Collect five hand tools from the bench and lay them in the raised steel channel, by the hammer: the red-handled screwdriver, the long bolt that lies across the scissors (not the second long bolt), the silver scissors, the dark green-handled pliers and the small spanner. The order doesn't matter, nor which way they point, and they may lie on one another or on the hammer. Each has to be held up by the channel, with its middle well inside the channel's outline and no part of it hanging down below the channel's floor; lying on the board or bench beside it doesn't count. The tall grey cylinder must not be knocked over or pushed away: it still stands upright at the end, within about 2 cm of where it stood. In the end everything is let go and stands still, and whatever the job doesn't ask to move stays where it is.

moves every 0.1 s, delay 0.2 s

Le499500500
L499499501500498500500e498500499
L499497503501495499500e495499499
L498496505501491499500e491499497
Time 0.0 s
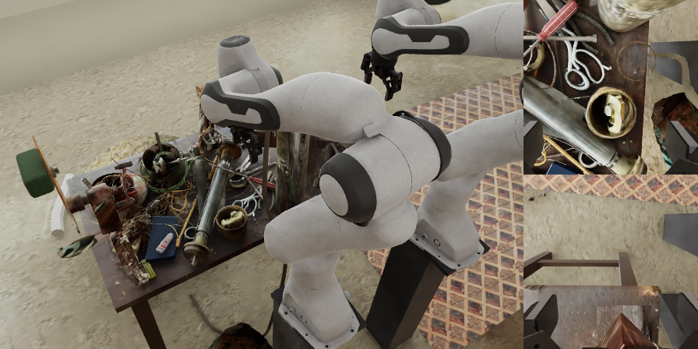C547 R585713532502600502552501415085e645628430 L486717472503600499551497414085e545629372

L497495507502487498500e487499496
L497494509502484498500e482498496
L495493511502481497500e478498496
L493493512502479497500e475497497
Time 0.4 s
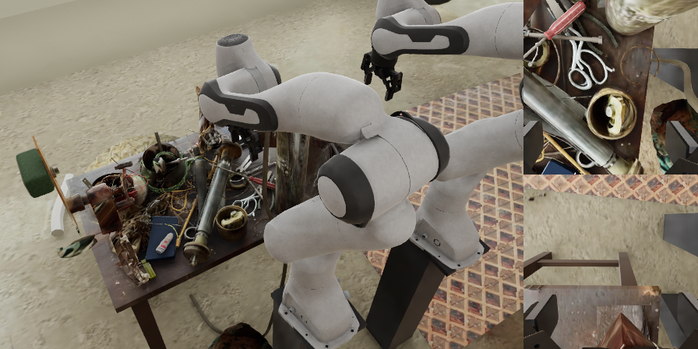C547 R585713532502600502552501415085e645628430 L486716473504600501558498419085e544629371

L490494513501477497500e472497498
L488495514500474497500e470496500
L487496515500472496500e467496503
L485497517499470496500e466495505
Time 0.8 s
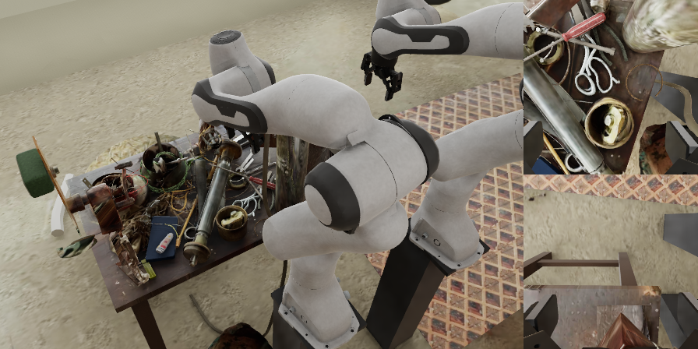C547 R585713532502600502552501415085e645628430 L485713476508599506574498433085e538629369

L483499517498469495500e465495508
L481501517497468495500e464495511
L480502518496467494500e464495513
L479504518495466494500e464495515
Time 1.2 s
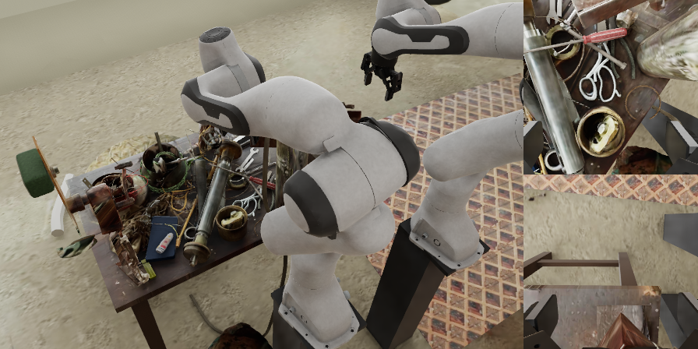C547 R585713532502600502552501415085e645628430 L482710479512599511591494459085e530629367

L478505518495465494500e465496516
L477507517494464494500e466496517
L476508516493464495500e468497518
L476510515492464495500e469497519
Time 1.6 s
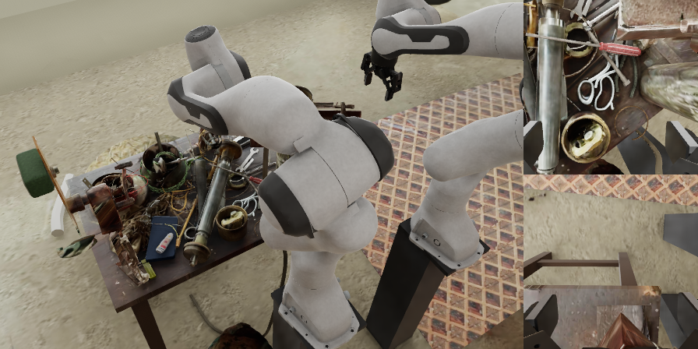C547 R585713532502600502552501415085e645628430 L478710483516598514599485493085e521629368

L475511515492465495500e471497520
L475512515491466496500e473497522
L475513514491467496500e475497522
L476514513491468497500e477497523
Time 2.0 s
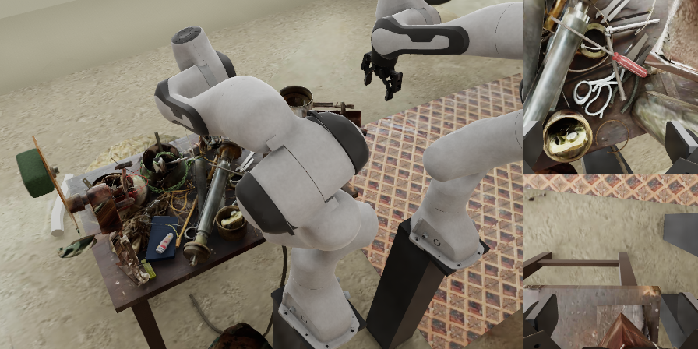C547 R585713532502600502552501415085e645628430 L472711487519597515593477529085e512629371

L476514512491469498500e480498522
L477514511491471499500e482498522
L478514510491473499500e484498522
L479513509491476500500e486498521
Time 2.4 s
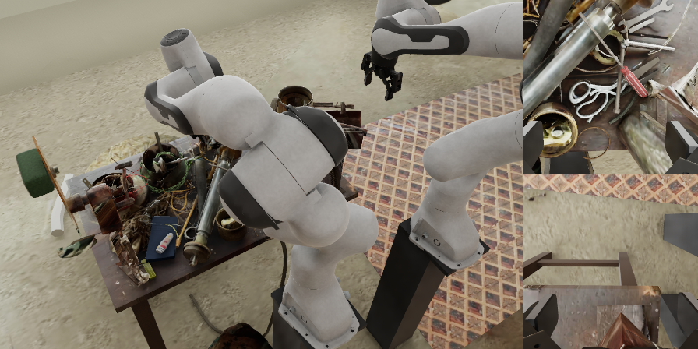C547 R585713532502600502552501415085e645628430 L467714490521597514577475559085e505629374

L480513508492478500500e489497520
L482512507492481501500e491497519
L484510506493484502500e494497517
L486509505494488503500e496497516
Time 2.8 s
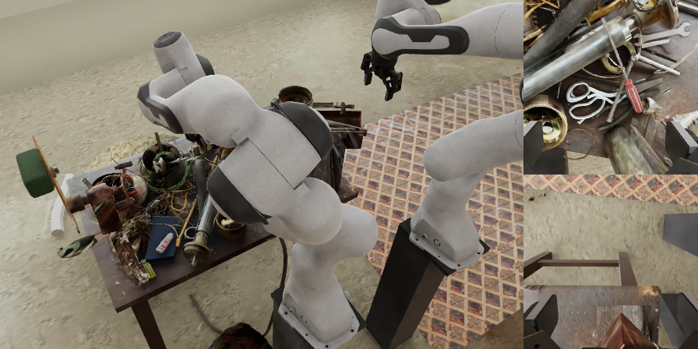C547 R585713532502600502552501415085e645628430 L463717491522597513559476577085e501630377

L488507504495491503500e498497514
L490506503496494503500e500496512
L491506502496496503500
L492506502497498504500
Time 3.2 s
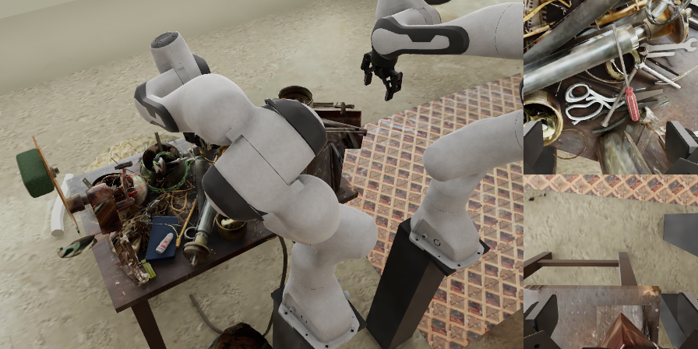C547 R585713532502600502552501415085e645628430 L461718492521597513550478584085e499630379

L492506502497498504500
L493506502497498504500
L494505502497499503500
L496503501
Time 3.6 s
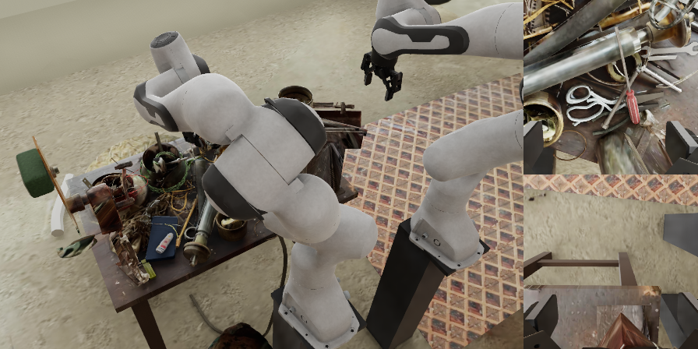C547 R585713532502600502552501415085e645628430 L460719492520597512548479585085e499630379

L497501501
L498500500
hold
hold
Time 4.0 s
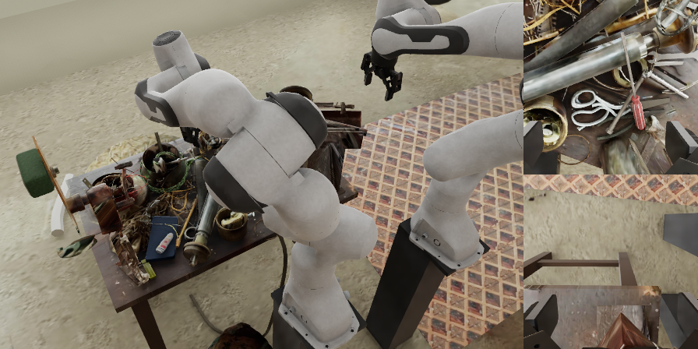C547 R585713532502600502552501415085e645628430 L459720493518598510548483586085e499629382

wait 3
L502499499
L502499499
L502499499
L502499499
L507508499501498498460
L512516498501497496460
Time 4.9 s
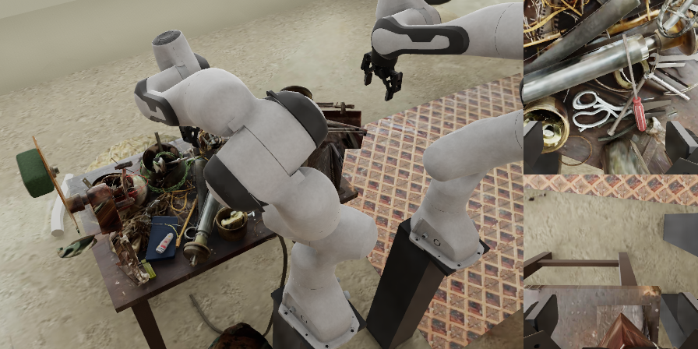C547 R585713532502600502552501415085e645628430 L459720493517598510548483586085e499629382

L522533497501494493460
L531547497501491490462
L539560497502488487477
L543568497502487485486
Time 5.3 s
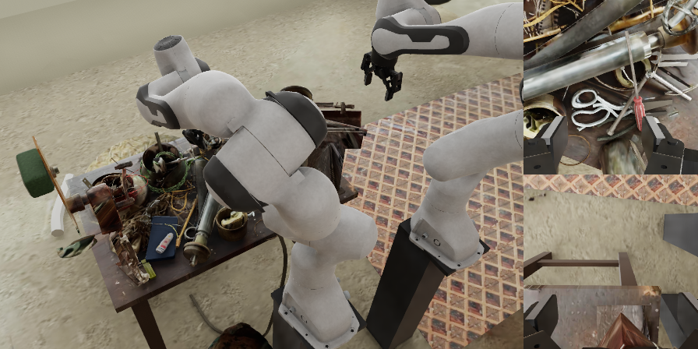C547 R585713532502600502552501415085e645628430 L461726492520598510545482588044e498629382

L540573497502486485500
L535575496502487486500
L529576498502489488500
L526575499503492490500
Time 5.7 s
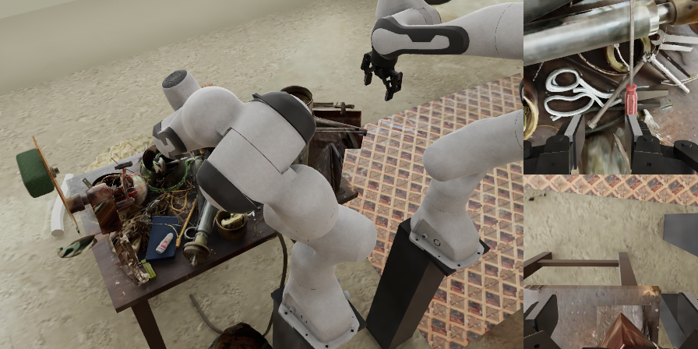C547 R585713532502600502552501415085e645628430 L472743491531594515532474591030e494630384

L526565504504495495500
L528554508506498498500
L535537515507500503500
L542524520509501505500
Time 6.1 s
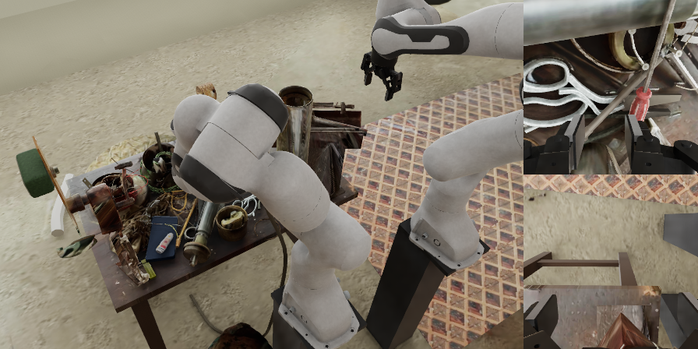C547 R585713532502600502552501415085e645628430 L482768491539590522523468592030e485634395

L542514522509501505500
L539509520508500505500
L525506512505499503500
L512504505502497501500
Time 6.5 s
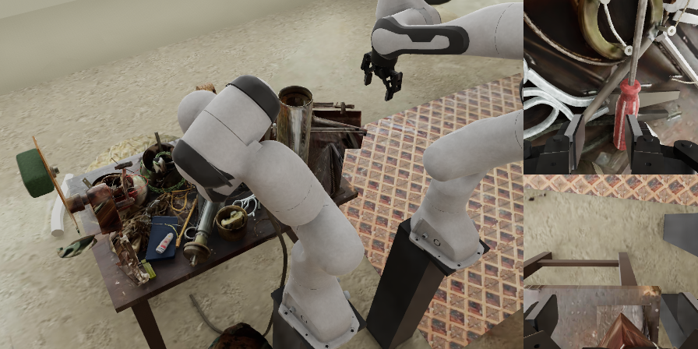C547 R585713532502600502552501415085e645628430 L492773497534590528528462588030e482635402

L501503500501497500500
L496502497500496499500
L495502497500496499500
L497501497500497499500
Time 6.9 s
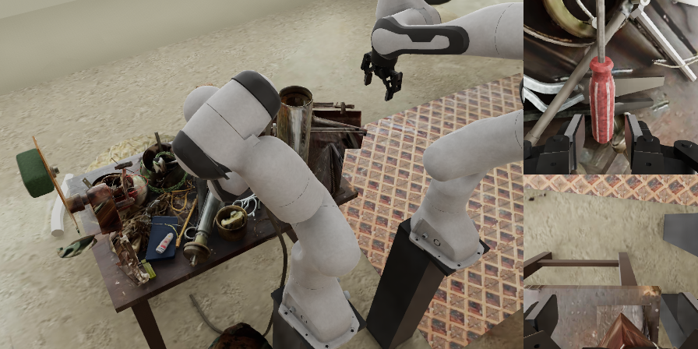C547 R585713532502600502552501415085e645628430 L497774500532590530530460587030e482635406

L498501498
L499501498
L500501498
L500501498
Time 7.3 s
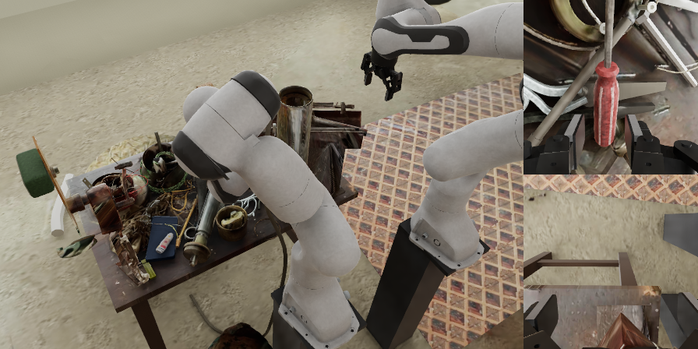C547 R585713532502600502552501415085e645628430 L497774500532590531527460588030e482635406

hold
hold
hold
hold
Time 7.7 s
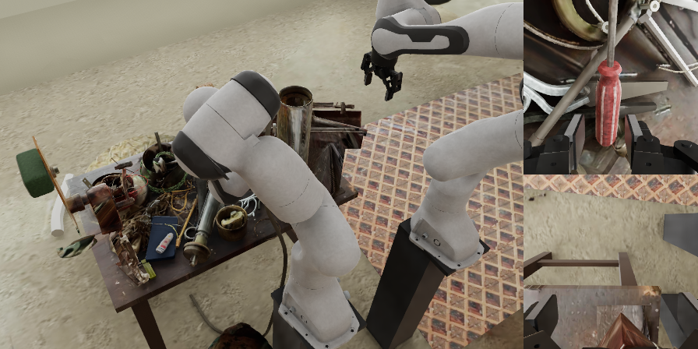C547 R585713532502600502552501415085e645628430 L497774499532590531527460588030e482635406

L501500502
L503500504
L503501505
L504503505
L504505505
L505507506
L505507506
